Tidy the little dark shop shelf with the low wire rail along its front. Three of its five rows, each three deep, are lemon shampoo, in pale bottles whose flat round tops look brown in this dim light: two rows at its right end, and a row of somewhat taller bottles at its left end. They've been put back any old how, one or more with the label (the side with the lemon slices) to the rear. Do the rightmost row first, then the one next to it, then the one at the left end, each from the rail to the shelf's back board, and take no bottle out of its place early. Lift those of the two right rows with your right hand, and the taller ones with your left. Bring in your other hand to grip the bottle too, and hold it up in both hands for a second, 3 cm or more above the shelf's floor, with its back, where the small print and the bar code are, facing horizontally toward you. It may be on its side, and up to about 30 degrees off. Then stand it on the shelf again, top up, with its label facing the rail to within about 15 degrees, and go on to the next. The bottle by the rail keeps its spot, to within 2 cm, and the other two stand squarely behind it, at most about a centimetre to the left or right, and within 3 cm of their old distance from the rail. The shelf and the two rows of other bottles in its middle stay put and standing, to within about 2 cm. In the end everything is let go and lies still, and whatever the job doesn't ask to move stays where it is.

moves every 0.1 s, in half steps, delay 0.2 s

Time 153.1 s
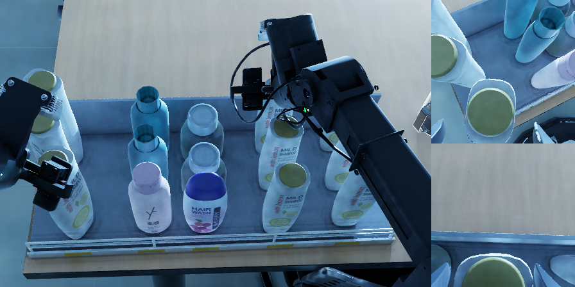C558 R536677383495579562600501508062 L455664337524582552591499458067

R504464464 L503544514
R503470474 L501534512
R505482486 L499522510
R504492494 L500512508
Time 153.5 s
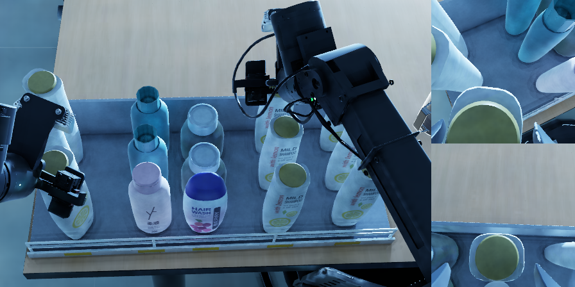C558 R536669378494579561600501508062 L456674339524582552591499459067

R504496496 L500504506504498500460
R502496496 L500498504504498500460
R502496498 L500494504504498502460
R502496498 L500494504502498502461
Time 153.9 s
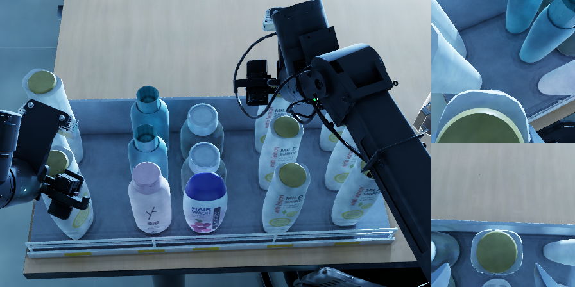C558 R537667377494579561600501508062 L456678340524582552591499460047

R502496498 L498494504502498500462
R502496498 L498494504502498500462
R498496494504496502524 L500482504504500500490
R497496490506492504524 L500470506506500500490
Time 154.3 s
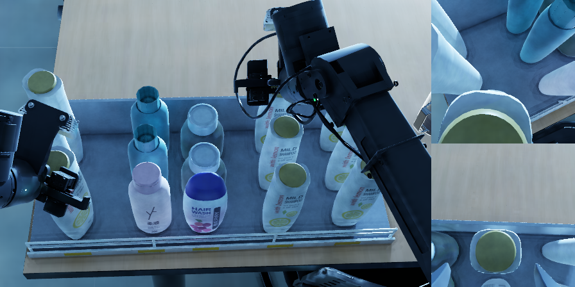C558 R537667377495579561600500508062 L456678340523582552592500460039

R491484485512484509514 L502450508508500496490
R487476481515476511500 L503434512512500495490
R482470473519470513500 L504422508511500491490
R480468471523466515500 L500416502505500488490
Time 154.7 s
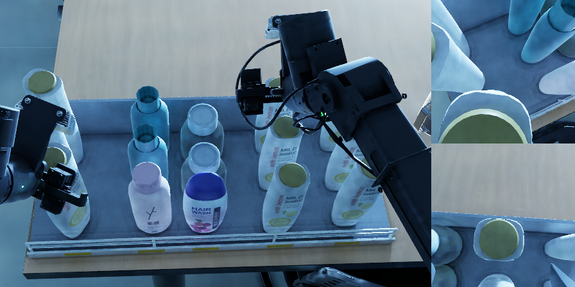C558 R536667373489577563599503514085 L456674340522582553592501461039

R480468471525464515500 L498412498503498486490
R480468473523464515500 L496414496501498484490
R483474481519472511500 L498432496501500486490
R483476483517476511500 L498432496499500482490
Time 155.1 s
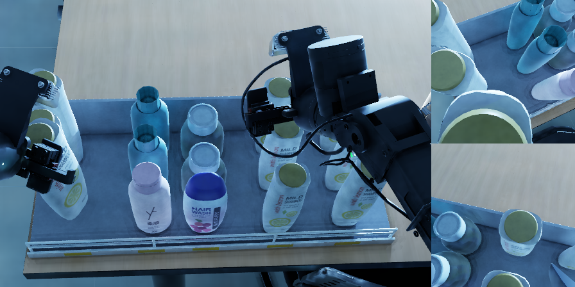C558 R534662366470568567594509533085 L455659340525580555593497462039

R483478479515474511500 L500424494497500478490
R483476477517474511500 L500414492499498474490
R483474475519472511500 L503412488498498470490
R484474473519470513500 L505416486496498466490
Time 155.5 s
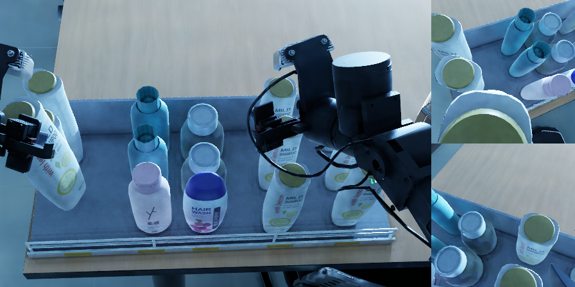C558 R532659361456560567588511547085 L453647340531578554593487465039

R485476475517472511500 L507430488496500468490
R482472471519468513500 L513438487496500462490
R480470465523464515500 L519440487495498456490
R480466459525460517500 L527448488493498452490
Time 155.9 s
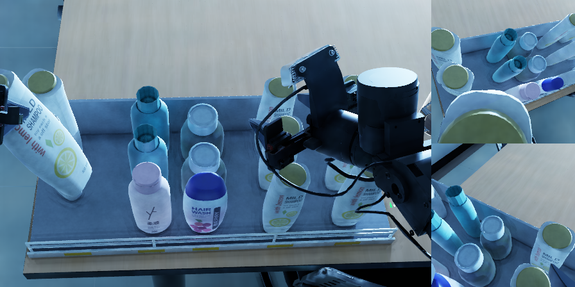C558 R530655355442550564578512561085 L452633338541573554591471469039

R480464459525460517500 L533458486493500450490
R480464457525458515500 L537470486493500448490
R482466457525458515500 L539472488497500448490
R483468455525458515500 L541472490499500448490
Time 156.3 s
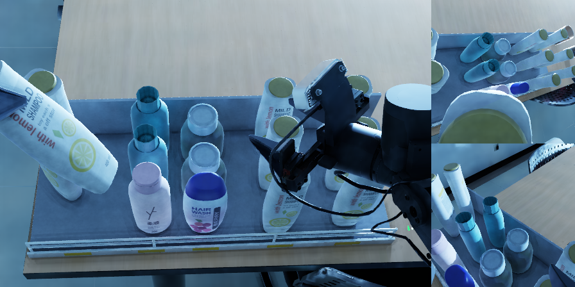C558 R528650348425535555562511578085 L454628336556566551582448477039

R485470455523458517500 L543476490499502448490
R487468455523458517500 L543482490499502446490
R489468455523458517500 L543482490501502446490
R489470453523460515500 L543484490501502448490
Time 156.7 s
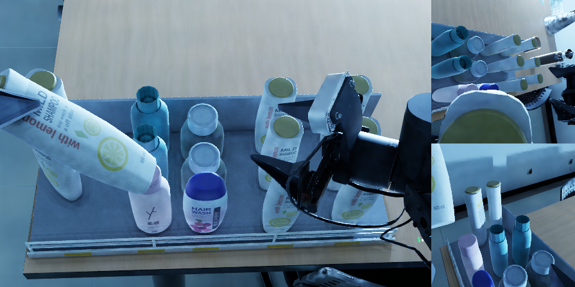C558 R526645340410521539541506591085 L459630335569552551566427486039

R491472455523460515500 L543486488501502448490
R494476462519462513500 L543488486499504448490
R498480468517466513500 L541488488499502448490
R499488476510476509500 L539486488501502452490
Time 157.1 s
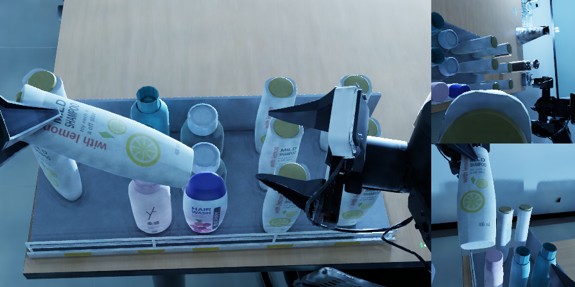C558 R524640332402507519519496598085 L465634334577535553544411494039

R499492484508484506500 L535484488502504458490
R498496492504490502500 L527478488504504466490
R500502498502494502500 L521478489506504472490
L517480489505502478490
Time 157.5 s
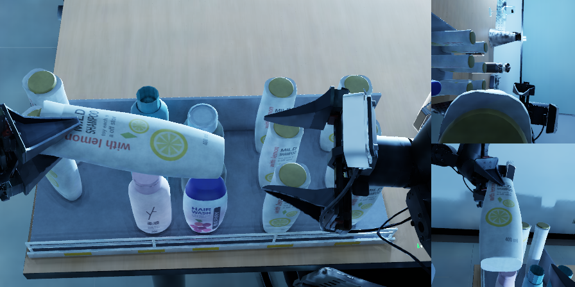C558 R524637327400501506506489599085 L470638334582517554520402500039

L517482491507502480490
R502504502 L512482493507502482490
R502506502 L510482495507500484490
L510484495507500486490
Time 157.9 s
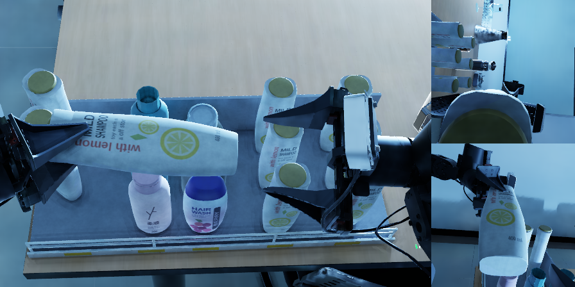C558 R524637327400500505505489599085 L473639333584508554508400503039

L506482496507500490490
L502478496508500492490
L500476496510500497490
L500476496510500497490
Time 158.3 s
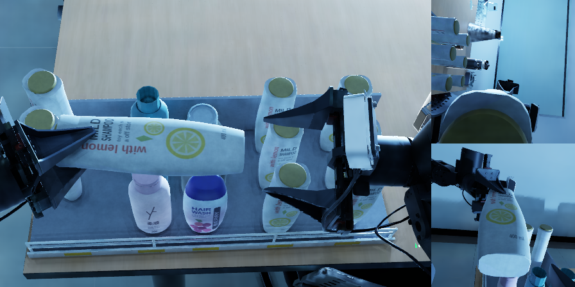C558 R524637327400500504504489599085 L475640333583504555502400505039

L500476496510502499490
L500476496510502499490
L502482496508502498490
L502484496506502498490
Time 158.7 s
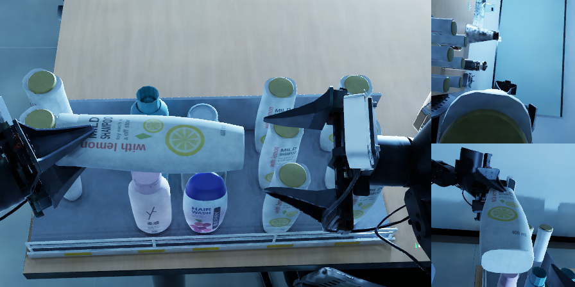C558 R524637327400500504504489599085 L475640333583503555501400504039

L500490498
L500496498
hold
hold
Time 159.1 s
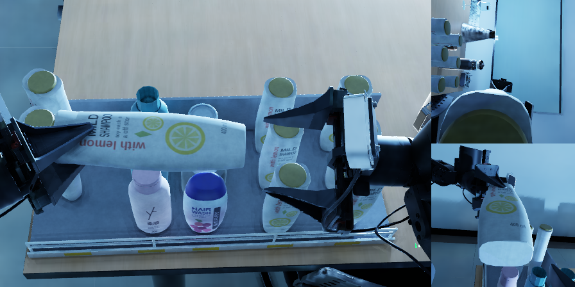C558 R524637327400500504504489599085 L475638332584501555500400501039

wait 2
R490500503
R482500505498498500500
R463500512496498500500
R447500513496496502500
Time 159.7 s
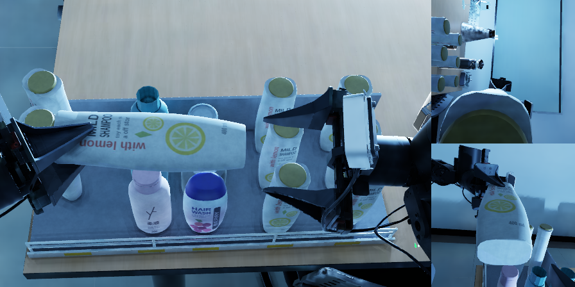C558 R524638328400500504504490599085 L475637332584501554500400501039

R437500512496498502500
R435498512496498502500
R437494508
R441496509
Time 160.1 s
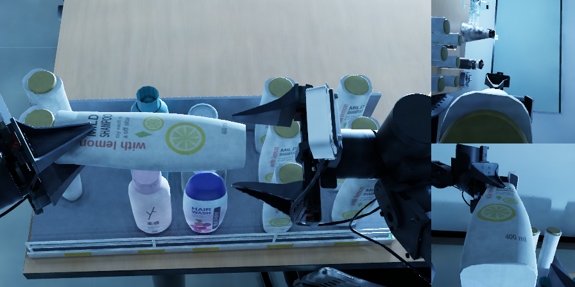C558 R514639329400500500500493600085 L475637332584501554500400501039

R456496505
R470496504
R486496503502502500460
R494496504502502500460
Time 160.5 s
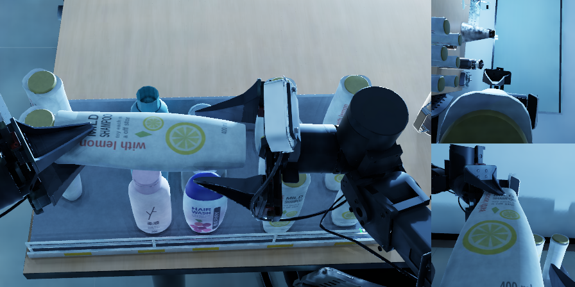C558 R504639330400500500500495600085 L475637332584501555500400501039

R498496502502502500460
R498496502502502500460
R498496502502502500460
R498496502502502500460
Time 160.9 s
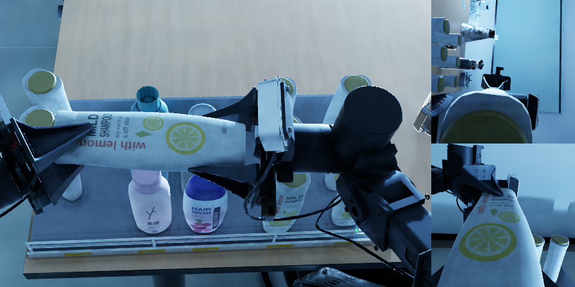C558 R503639330400500500500495600059 L475637332584501555500400501039

R498496502 L500512500500500500540
R498496502 L500524502500500500540
R498496502478500501490 L500530502498500502540
R502490498458500504490 L502540502492502502522
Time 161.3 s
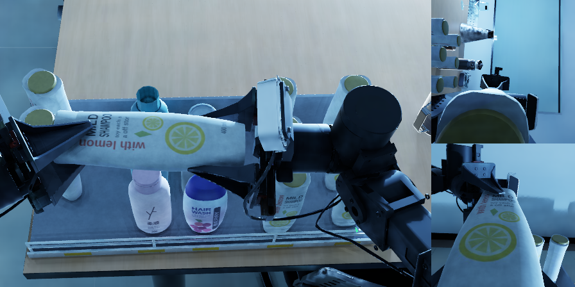C558 R503639330400500500500495600059 L475637332584500555500400500043

R502488496420498505490 L502536504492502504507
R502486496393498506490 L500530506492504504500
R502486496378496505490 L500528506492504504500
R502488496372496505490 L500524508492504504500
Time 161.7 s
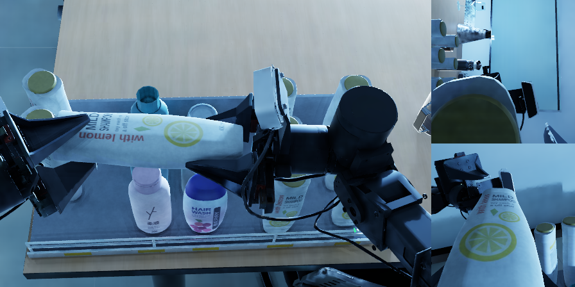C558 R502640331400500502502531595059 L475638332584498554499400497084

R502488496372496505490 L500520508494504504500
R502486496372496505490 L498520506494504504500
R502484496396496504490 L500518504492502504500
R502484494420498505490 L500514504492502504500
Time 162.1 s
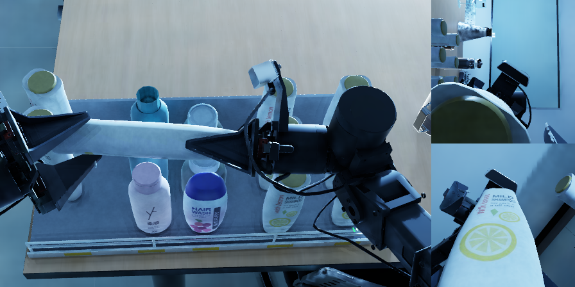C558 R502640332400500502501590543059 L475638333585498553499400497084

R502484494458498504490 L500516504492502504460
R502484494486498503490 L500522504490502503460
R502488494 L500518504494500504460
R502494494 L500510502498500502460
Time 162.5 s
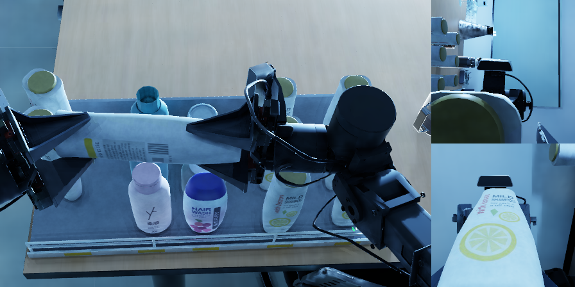C558 R502639332400499503499600499059 L475638333585499552500400499063

R502496494 L500510502500500502460
R504496494 L500508502500500502460
R502496494 L500508502500500502460
R500496494 L500502502
